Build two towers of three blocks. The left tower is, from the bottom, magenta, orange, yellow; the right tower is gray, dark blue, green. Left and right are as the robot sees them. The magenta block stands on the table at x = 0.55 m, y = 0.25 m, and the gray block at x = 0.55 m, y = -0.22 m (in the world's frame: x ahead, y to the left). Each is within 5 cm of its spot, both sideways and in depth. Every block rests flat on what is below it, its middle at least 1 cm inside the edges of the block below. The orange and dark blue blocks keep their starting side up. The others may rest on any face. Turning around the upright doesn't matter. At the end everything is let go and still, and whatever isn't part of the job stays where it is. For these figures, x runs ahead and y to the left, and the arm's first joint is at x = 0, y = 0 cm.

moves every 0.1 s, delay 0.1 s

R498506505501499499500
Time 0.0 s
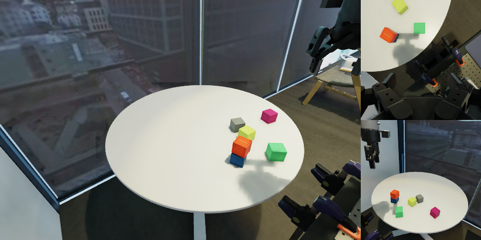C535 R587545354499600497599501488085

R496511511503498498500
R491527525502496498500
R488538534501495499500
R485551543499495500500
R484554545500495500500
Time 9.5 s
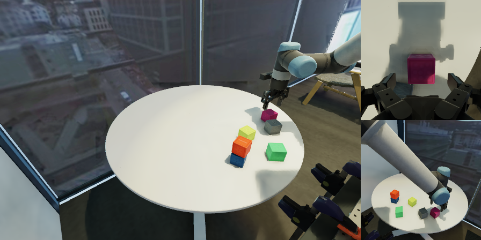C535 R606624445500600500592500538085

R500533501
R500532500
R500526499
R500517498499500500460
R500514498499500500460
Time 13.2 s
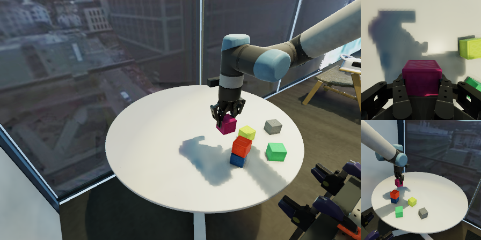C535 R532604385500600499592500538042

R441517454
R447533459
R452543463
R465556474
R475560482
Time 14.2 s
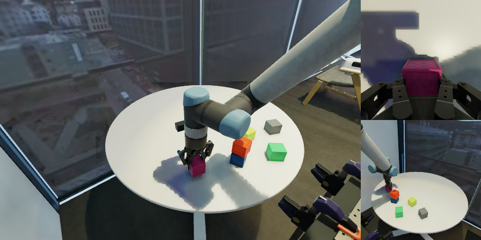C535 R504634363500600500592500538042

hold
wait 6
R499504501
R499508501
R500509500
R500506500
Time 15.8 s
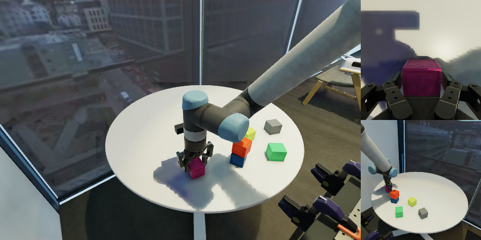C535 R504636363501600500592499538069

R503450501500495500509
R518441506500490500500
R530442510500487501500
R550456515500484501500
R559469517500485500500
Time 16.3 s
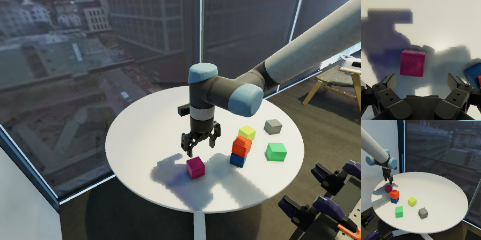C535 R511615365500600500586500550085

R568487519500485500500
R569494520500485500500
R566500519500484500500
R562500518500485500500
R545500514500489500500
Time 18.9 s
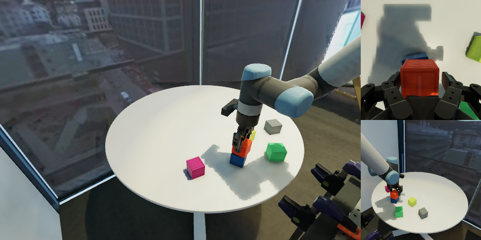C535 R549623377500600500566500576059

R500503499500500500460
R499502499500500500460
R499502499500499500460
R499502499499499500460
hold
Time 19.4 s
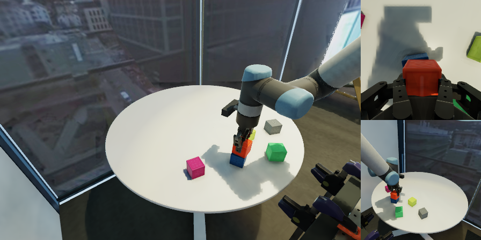C535 R549624376500600501566500576041

hold
hold
hold
R500493500
R500486500
R482478495500504500490
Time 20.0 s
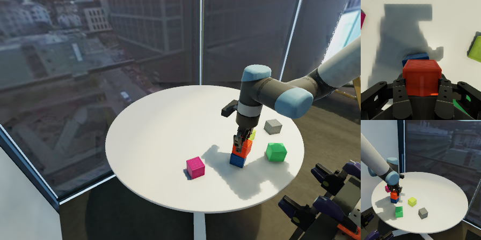C535 R549624376500600500565500576041

R463476491501507500490
R442481485501513500490
R436487483501516500490
R431495481500519500490
R431498481500520500490
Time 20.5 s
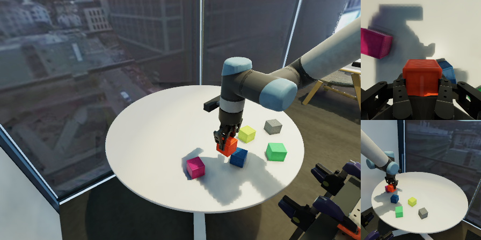C535 R530616371500600500577500564041

R436505482500520500490
R441508483500519500490
R460512488500514500490
R476513493500510500490
R492510498500505500490
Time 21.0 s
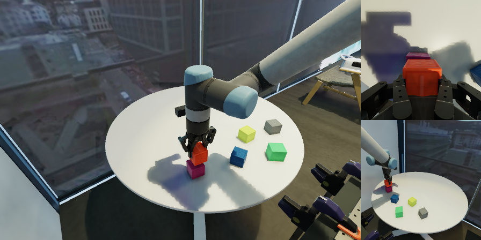C535 R505619364500600500591500541041

R496504499
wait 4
R499503500
R499508500
R499509500
R500507500
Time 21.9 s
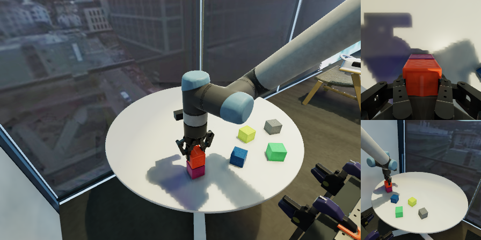C535 R504622363500600500593500538041

R501503500500499500540
R501502499500499500540
R501494499500500500540
R501486500500500500535
R502466501500496500522
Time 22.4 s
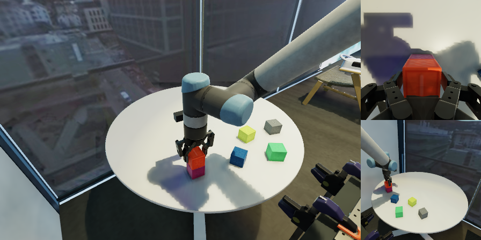C535 R504622363500600500592500538068

R504451501500492500510
R523450507500485500500
R541460513500481500500
R558489518500477500500
R561510518500478500500
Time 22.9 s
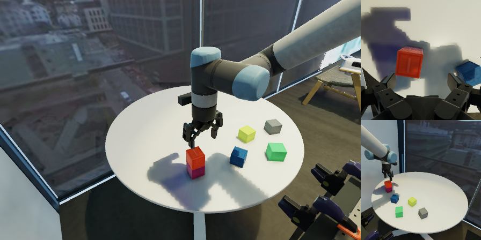C535 R513606365501600500583500555085

R562530517500478500500
R561533517500478501500
R556533516501477501500
R553531515501478500500
R539522511500483500500
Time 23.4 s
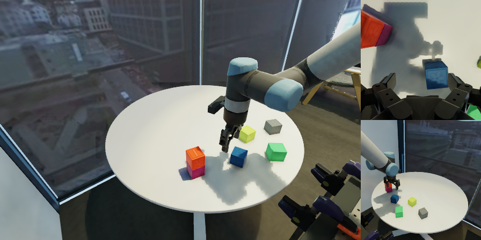C535 R539618372500600500559500581085

R528516508499489500500
R513507504500495500500
R506504502
R502501500
hold
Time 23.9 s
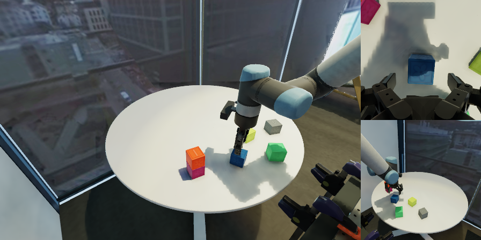C535 R548623375500600501547500588085

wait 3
R501507500499503500500
R501513500499507500500
R501526500500506500500
R501533500
R501532500
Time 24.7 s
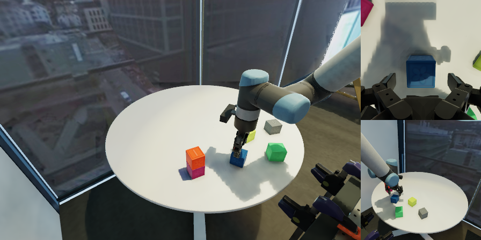C535 R548629375500600500552500585085

R500524500
R500515500499500500460
R500511499499500500460
R500505500500500500460
R500502500500500500460
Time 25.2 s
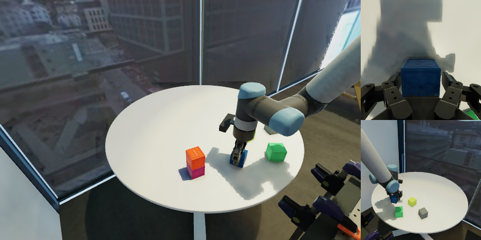C535 R548638375500600500552500585066

R500500500500500500460
R500500499500500500460
R500500500500500500460
R500500500500500500460
hold
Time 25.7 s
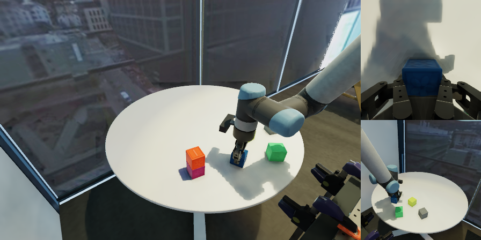C535 R548638375500600500552500585041

hold
hold
R500492500
R500484500
R509466508500497500490
R517454517500493500490
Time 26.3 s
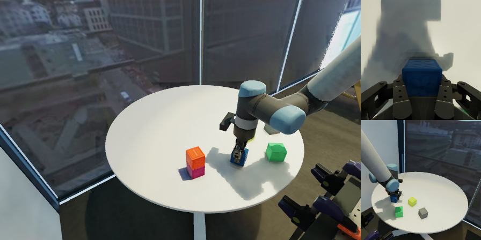C535 R549635375500600499552500586041

R533452532501486500490
R543460541501482501490
R553472548501480501490
R554478550500480500490
R555486550500480500490
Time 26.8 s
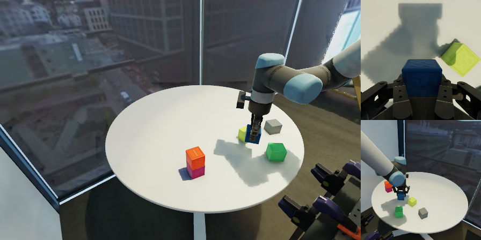C535 R565618390500600500531500595041

R556488551500480500490
R557493550501480500490
R557495551501480500490
R553504547500480500490
R550510544500480500490
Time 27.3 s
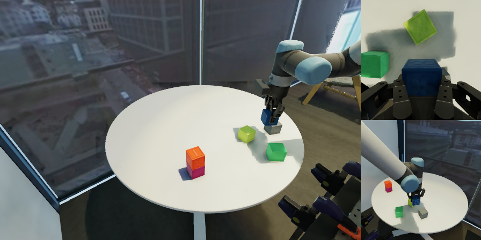C535 R590615412500600500499500600041

R533517529500485500490
R520518517500490500490
R506512505500496500490
R503505503
hold
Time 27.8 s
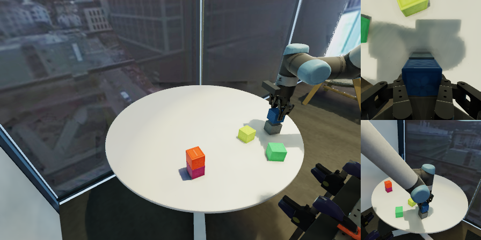C535 R601621422500600500481500598041

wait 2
R501504501
R501509501
R501510500
R500507500
R500503499500500500540
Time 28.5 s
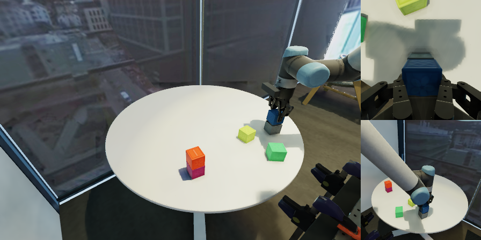C535 R601623422500600500481500598041

R500502500500500500540
R500494500500500500540
R500486500500500500535
R500465498500502500523
R499450497500503500510
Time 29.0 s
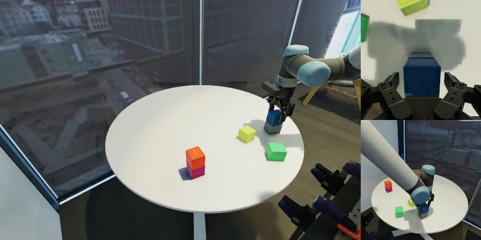C535 R601622422500600500481500598074

R493447479500506500500
R486457462500508500500
R480485444501509500500
R478507441501509500500
R478527439500509500500
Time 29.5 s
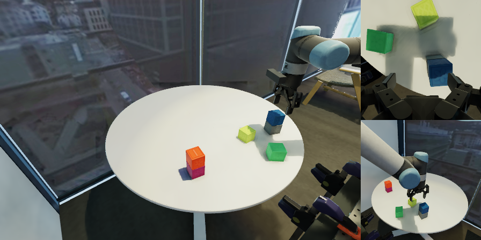C535 R597606408500600500492500600085

R479530441500509500500
R481533445500509500500
R482533450501509500500
R487527466500507500500
R492521479500505500500
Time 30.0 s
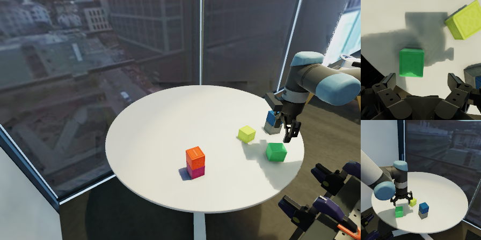C535 R589620384500600500506500600085

R497510492
R498505496
R499500499
R499500499
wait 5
R499506499
R498513500500502500500
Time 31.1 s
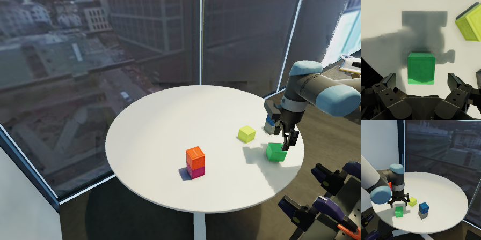C535 R587624380500600500509500600085

R499526500
R500533500
R500532499
R500525499
R500516499500500500460
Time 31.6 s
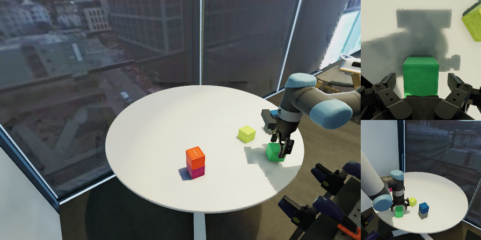C535 R587634380500600500511500599085

R501512499500500500460
R501506499500500500460
R501504499499500500460
R501502499499500500460
R501501499500500500460
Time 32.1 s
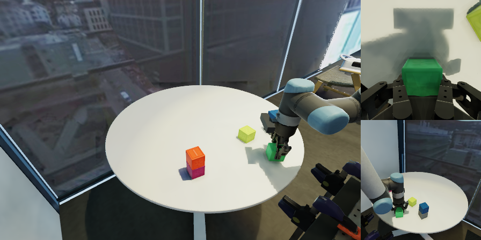C535 R587638380500600500511500599041

R501501499500501500460
R501501499500501500460
hold
hold
hold
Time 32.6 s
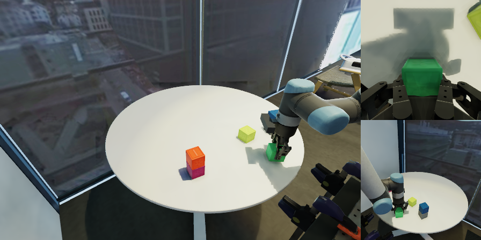C535 R587638380500600500511500599041

R500493500
R500485501
R502466507500498500490
R504451513500496500490
R509442528501493500490
R512443539501491500490
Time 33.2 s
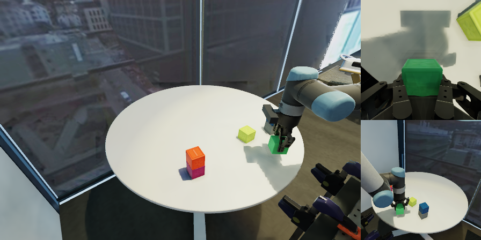C535 R588626382500600499508501600041

R517449552501490500490
R519453556501490500490
R521461560501491500490
R521466562501490500490
R520484559500490500490
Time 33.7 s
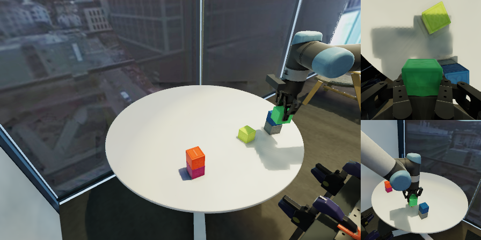C535 R595606405500600500493500600041

R519499555500490500490
R512514534500493500490
R506518517500495500490
R501513502
R500505501
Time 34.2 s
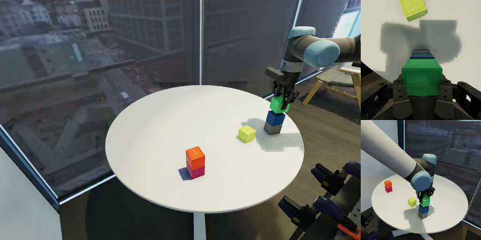C535 R601607422500600500482500598041

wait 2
R500504500
R500509500
R500509500
R500506500
R500502500500500500540
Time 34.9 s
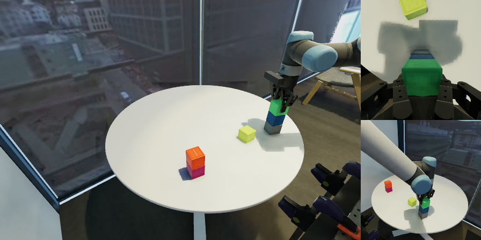C535 R601610422500600500481500598041

R500502500500500500540
R500491500500500500540
R500482500500500500535
R492460498500497500522
R483446495501495500510
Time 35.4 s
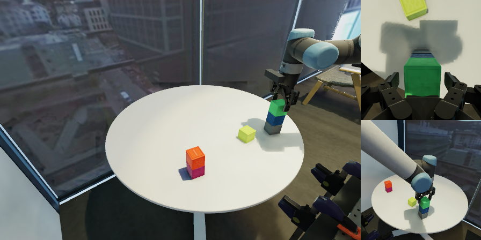C535 R601607422500600499481501598080

R459466487501491500500
R441498481501489500500
R432532478500487500500
R435541479500487500500
R447554481500487500500
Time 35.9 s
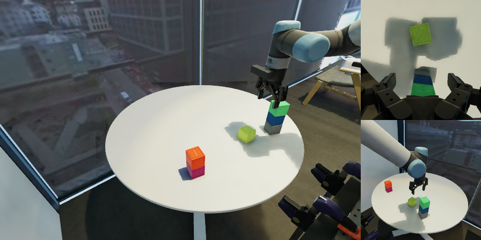C535 R581603415500600500467500594085

R455558484500487500500
R474550490500490500500
R486536495500493500500
R496517498500497500500
R498508498
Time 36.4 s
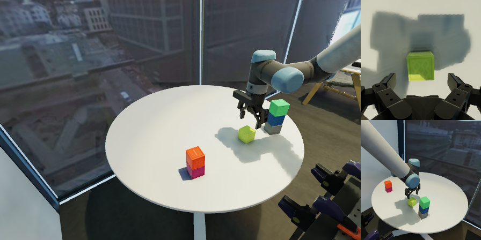C535 R567622411500600500453500588085

R498501498
R498501499
R498500499
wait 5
R499506500500498500500
R498512500500496500500
R498524500500496500500
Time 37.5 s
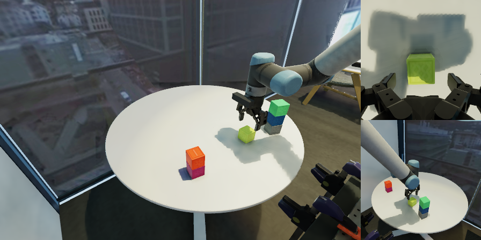C535 R566625410500600500451500587085

R499532499
R500532499
R501525499
R501515499500500500460
R501511499500500500460
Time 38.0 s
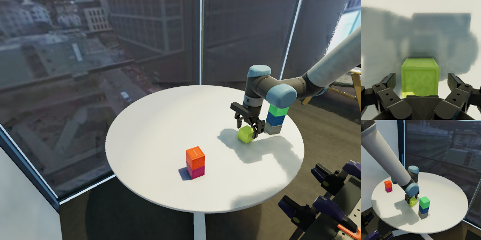C535 R566636410500600500449500586083

R500506499500500500460
R500504500500500500460
R501502500500500500460
R501502500500500500460
R501501499499500500460
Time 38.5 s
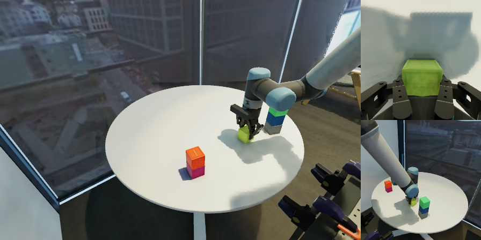C535 R565638410500600501449499586042

R501501499499500500460
hold
hold
hold
R500491500
R500482500
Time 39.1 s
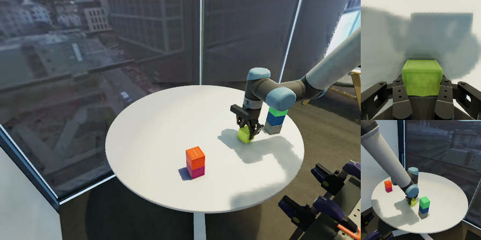C535 R566638410500600500449500586042

R486465490
R472454480501501500490
R454451468501503500490
R447457462501504500490
R440464457500504500490
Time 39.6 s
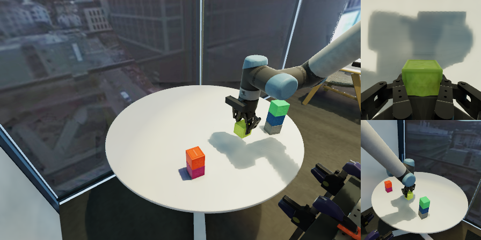C535 R555623402500600500451500587042

R439466456501503500490
R438469456501504500490
R438470455501504500490
R437473455500504500490
R437474454501503501490
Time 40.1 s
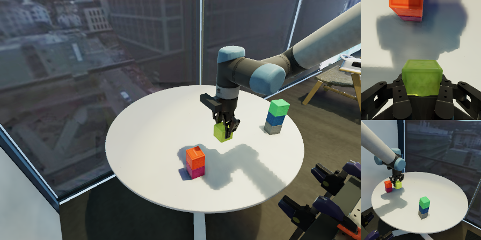C535 R529610382501600499456501590042

R439482455501504501490
R441489456501504501490
R458502470
R474510481
R491510493
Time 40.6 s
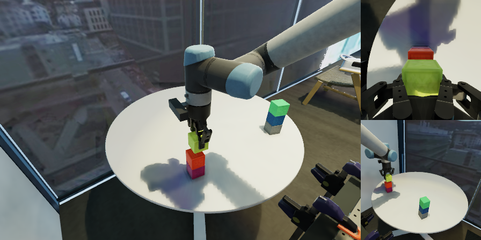C535 R505606364500600500461500592042

R495503496
R499499499
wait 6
R499503501
R499508501500501500490
R499509500
R500507500
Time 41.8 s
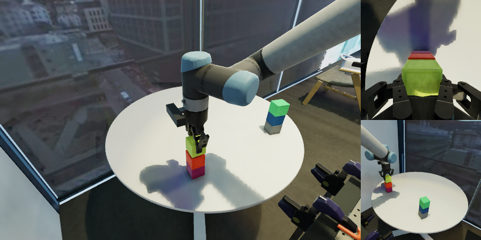C535 R504609363500600500461500592042

R501504499500500499540
R501504499499500499540
R501494499499500499540
R501483500499500500534
R501459501500500500522
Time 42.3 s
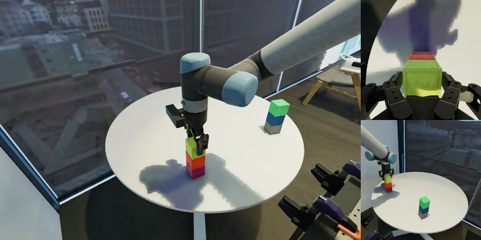C535 R503609363500600500462500592069

R501443501500500500509
R501446502
R501460502
R501482502
R501491502
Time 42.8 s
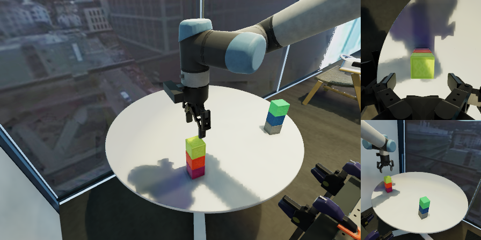C535 R503589363500600500462501592085

hold
hold
hold
hold
hold
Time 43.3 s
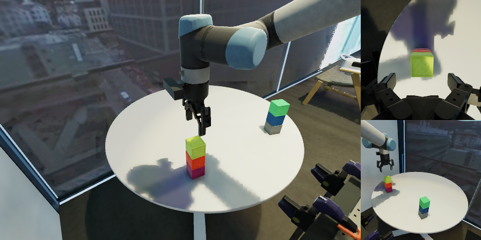C535 R504588363500600500462500592085

hold
hold
hold
hold
hold
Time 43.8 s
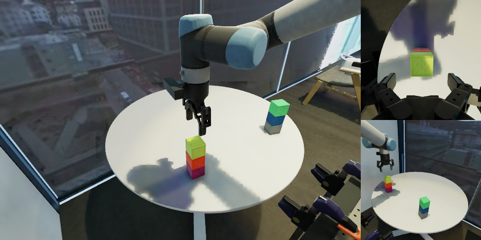C535 R504588363500600500462500592085

hold
hold
hold
hold
